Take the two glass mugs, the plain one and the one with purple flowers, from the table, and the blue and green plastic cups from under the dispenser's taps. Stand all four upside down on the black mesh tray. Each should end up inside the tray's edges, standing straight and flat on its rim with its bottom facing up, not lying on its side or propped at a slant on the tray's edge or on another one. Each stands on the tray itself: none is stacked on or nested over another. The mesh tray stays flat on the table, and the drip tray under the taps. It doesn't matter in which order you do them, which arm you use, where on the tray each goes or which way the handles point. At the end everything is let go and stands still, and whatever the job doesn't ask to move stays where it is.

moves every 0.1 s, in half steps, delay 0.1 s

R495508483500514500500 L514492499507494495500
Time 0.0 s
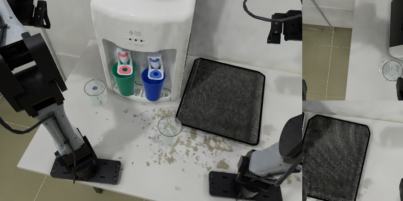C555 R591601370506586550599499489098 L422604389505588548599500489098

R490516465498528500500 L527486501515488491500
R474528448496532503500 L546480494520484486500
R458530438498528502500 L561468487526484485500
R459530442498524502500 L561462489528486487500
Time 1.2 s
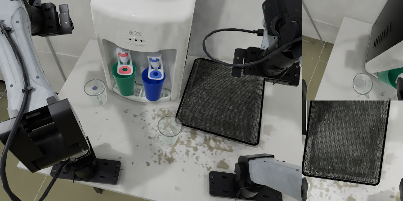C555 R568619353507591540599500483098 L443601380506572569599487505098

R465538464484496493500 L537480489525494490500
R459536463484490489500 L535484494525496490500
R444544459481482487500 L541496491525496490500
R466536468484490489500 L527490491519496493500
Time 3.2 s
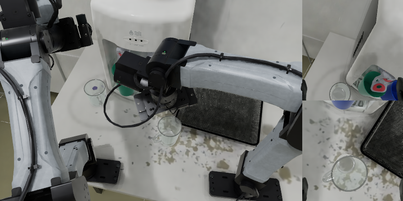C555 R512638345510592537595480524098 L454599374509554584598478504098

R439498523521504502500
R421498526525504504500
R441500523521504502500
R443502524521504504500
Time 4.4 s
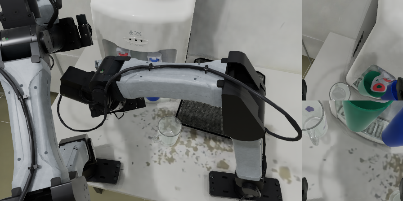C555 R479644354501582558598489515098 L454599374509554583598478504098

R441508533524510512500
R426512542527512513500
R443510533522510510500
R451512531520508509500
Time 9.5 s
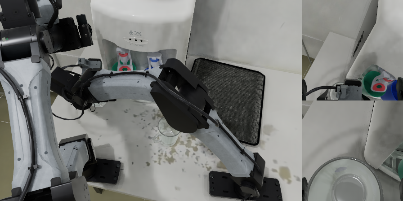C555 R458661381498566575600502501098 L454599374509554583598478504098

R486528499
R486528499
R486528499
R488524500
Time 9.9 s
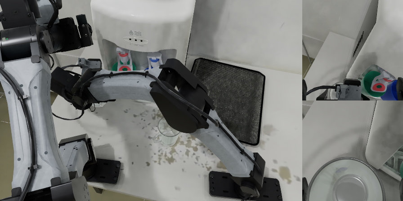C555 R458663380498567574600501501098 L454599374509554583598478504098

R490514500
R492498501
R492488503
R496490503
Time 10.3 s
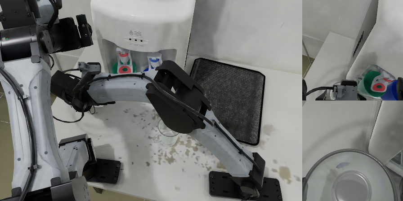C555 R457666380497568573600501503098 L454599374509554583598478504098

R500494500
hold
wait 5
R502498500502500500493
R502498500502500500493
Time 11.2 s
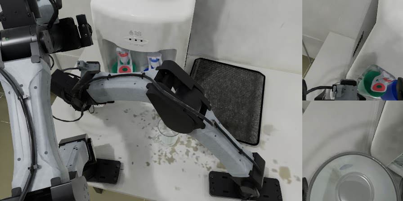C555 R456665380497568573600502503094 L454599374509554583598478504098

R502500500502500500486
R504498499502500500486
R502498500502500500486
R500494500502500500486
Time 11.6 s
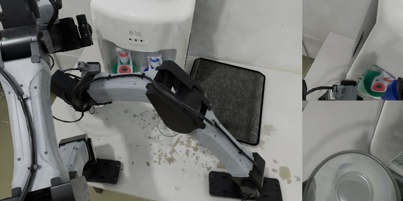C555 R457666380497568573600501503076 L454599374509554583598478504098

R498490502502500502486
R500490502502500500486
R500490502502500500493
R500492502500500500493
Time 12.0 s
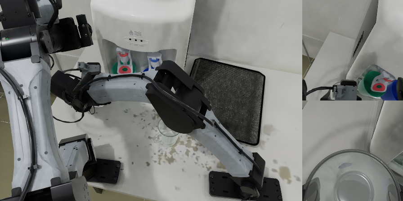C555 R457666380497568573600501503071 L454599374509554583598478504098

R502492502500500500493
R504494499
R502480498498500498490
R501466494496500501490
R498444476489494506490
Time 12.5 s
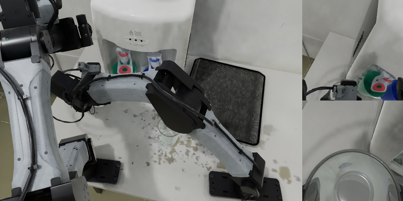C555 R458666380498569573600499503071 L454599374509554583598478504098

R491424459484490513490
R495422436479488520490
R502428418476486523490
R507452401471484521490
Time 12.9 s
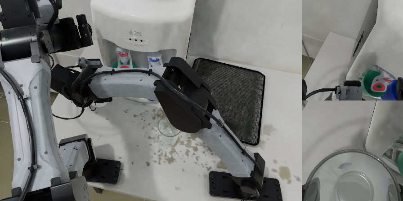C555 R460656373491574566600505508071 L454599374509554583598478504098

R516476398469484520490
R525490400467486520490
R530492405465488522490
R511484435476494523490
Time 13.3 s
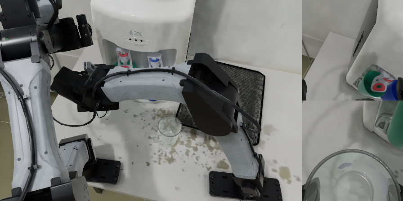C555 R467656360486582555599508513071 L454599374509554583598478504098

R510474443477496529490
R520472444477500531490
R543474433473500531490
R524472451478500526490
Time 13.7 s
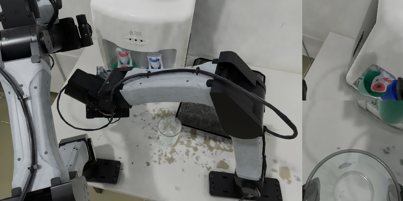C555 R474654352479586546598517513071 L454599374509554583598478504098

R524466461479504532490
R531468468480508534490
R551472465478510534490
R556462474478514538490 L498498500500498498500
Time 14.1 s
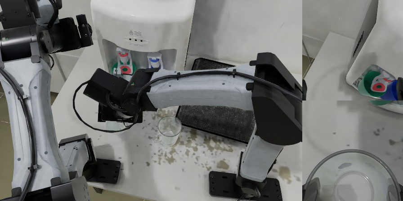C555 R485649345470587540595529508071 L454599374509554583598478504098

R552454485480518546490 L496498501500496498500
R535460490483516542490 L496498501499494496500
R533462494481518544490 L512506500499496492500
R532464496482520548490 L529512501499498486500
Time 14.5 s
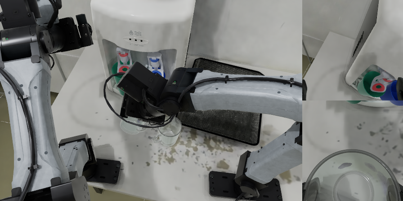C555 R495644344461584539590543498071 L455599374509555583597477504098

R536468500481522550490 L550524497499502482500
R533464502481522552490 L560530497498504478500
R509466503486514545490 L547522502501500482500
R499470504485510543490 L545520502502498479500
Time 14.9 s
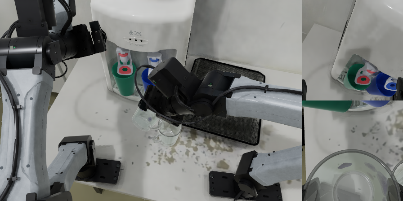C555 R506641345452578540579558482071 L466605372522556580595467497098

R495472505487508543490 L549520501504498477500
R499472508488510545490 L559524500504500477500
R500466510488510547490 L562524497505500473500
R496460511491508550490 L563522499505496471500
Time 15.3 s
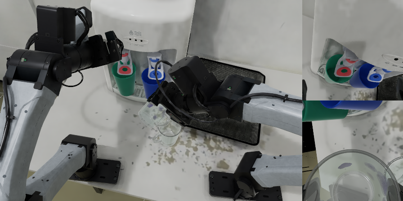C555 R511641347445573540569567472071 L478611369534555577590458491098

R492460512490506548490 L557516500507494470500
R492458512493504550490 L559512502508492468500
R490456514493502552490 L559512502510488464500
R488456514495500552490 L555510500510488464500
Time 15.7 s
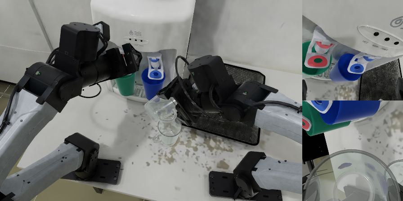C555 R516639350438565543554576463071 L490618366545550574583446486098

R491450516498498555490 L553506499511486457500
R493444516498496557490 L554502496512484453500
R490442512501494553490 L544496498511484457500
R497436515504490556490 L542492497508480452500
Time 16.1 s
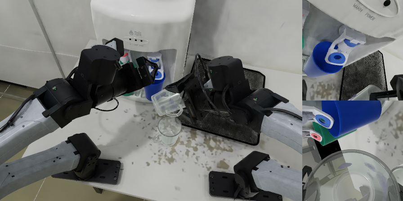C555 R521638354430553547534583456071 L502624361555541573572432483098

R503432518507488560490 L538486495507478446500
R522434522511490561490 L538488485504478440500
R530432521517490558490 L531486482501476437500
R527436513519488549490 L522478484498474433500
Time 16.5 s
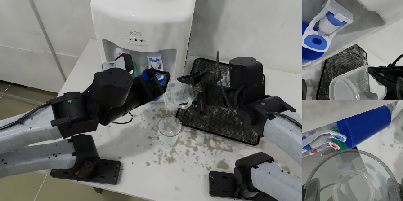C555 R528636359425539553513587453071 L510627355561530573557420485098

R524440508521486539490 L514474485496472434500
R504446497519482527490 L505472485492472434500
R488452490518480519490 L503472483488474435500
R477460488515480514490 L505480481485480440500
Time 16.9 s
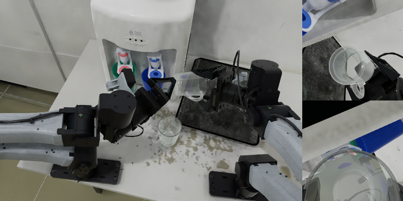C555 R534633362423528557501590457071 L515626349564515575533406491098

R477466486512480512490 L508486478484486444500
R479470487512482510490 L515490491486490456500
R482472489512484510490 L521490504487494464500
R484476491510486508490 L525490524491494475500
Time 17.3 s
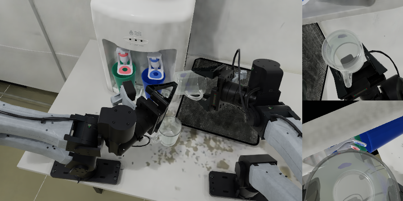C555 R533631361420524555500591459071 L518626345565507575513401498098

R489482494507490505490 L525492538497494482500
R491488496505492503490 L526492542500496488500
R496494499 L526492534500500490500
L525488526501504492500
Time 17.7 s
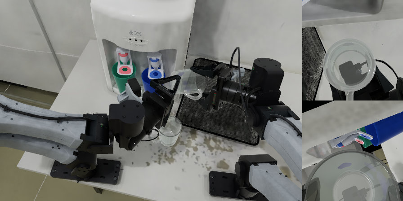C555 R531629361416520551499592462071 L521627352561506579509400501098

L519484515503504491500
L515482514503502493500
L513484514
L509486519502498498500
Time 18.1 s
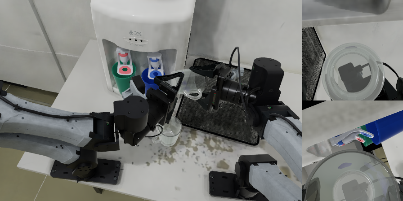C555 R531628360416520551499592462071 L523627354562505578508400501098

L510486521
L512484520504498497500
L512484520504496497500
L511482514
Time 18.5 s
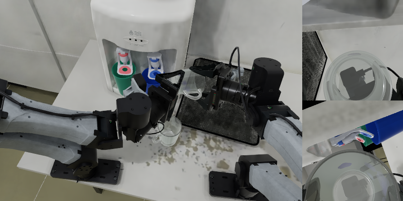C555 R531628360416520551499592462071 L524629357561507579509400502098

L508478509
L505476507503500495500
L503476508503500495500
L503476508503498495500
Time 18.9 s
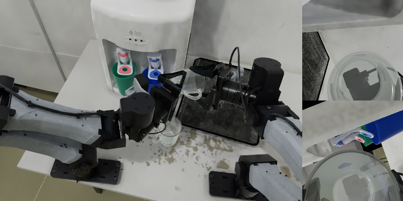C555 R531628360416520551499592462071 L525630357561508579510401502098

L503478506
L503482504
L501490504
L498498502
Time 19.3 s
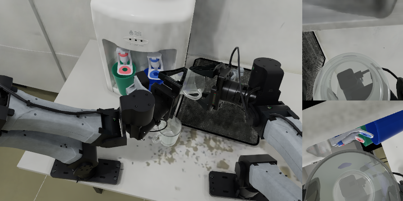C555 R531629360416520551499592462071 L526627358561506579508400501098

hold
hold
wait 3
L507502503500500500493
L511502504500500500493
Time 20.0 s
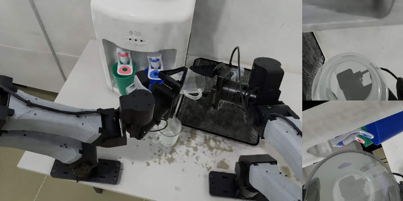C555 R531628361416520551499592462071 L526627358561505579508400500096

L515502503500500500486
L517498503502500498486
L511494502502500498486
L506494501502500498486
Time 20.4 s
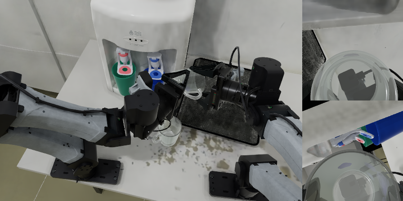C555 R531628361416520551499592462071 L528628359561506579510400500076

L502494500500500498486
L500496500500500498486
L500500500500500500486
L500500500500500500493
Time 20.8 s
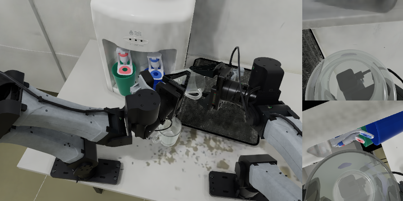C555 R531628361416520551499592462071 L528627359561505579509400500067

R500500498500500500529 L500500500500500500493
R500500498500500500529 L500500500500500500493
R500502498500500500519
R500508498 L500494500
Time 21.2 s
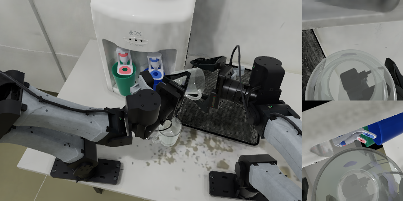C555 R531627361416519551499593463098 L528628359561507579510401500067

R500510498 L500494500
R500510498 L500494500
R509514482495494497500 L500494500
R516516465497488496500 L500494500
R531514456497488494500 L498496500
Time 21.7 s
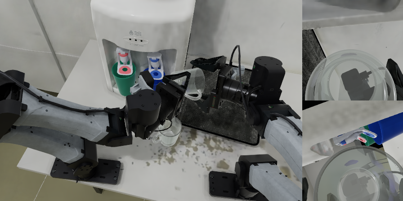C555 R533627360416520551500593464098 L528628359561507579510401500067

R540510452499488494500 L498502500500500500490
R543506454497490494500 L512506500498500511490
R539504456497490494500 L527512501495500519490
R543512466493498495500 L553516501494500534490
